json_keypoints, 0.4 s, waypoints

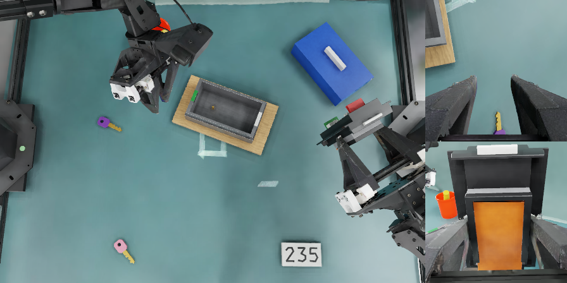R -20 -221 222, 86 50 1, 50 -86 -1, 48. L 63 94 124, -55 -15 -82, -78 44 45, 28. Camera -149 -7 769, 21 1 -98, 0 -100 -1
{"right": {"points": [-123.2, -281.4, 220.1, -36.6, -191.7, 222.1, -2.4, -250.3, 221.1]}, "left": {"points": [129.1, 111.9, 222.6, 44.0, 104.4, 135.0, 81.5, 83.5, 113.5]}}

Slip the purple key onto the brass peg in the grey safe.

{"right": {"points": [-123.1, -281.4, 220.0, -25.7, -210.2, 221.7, -13.1, -231.8, 221.3]}, "left": {"points": [84.7, 186.6, 215.2, 35.2, 193.7, 102.2, 89.0, 171.8, 92.6]}}
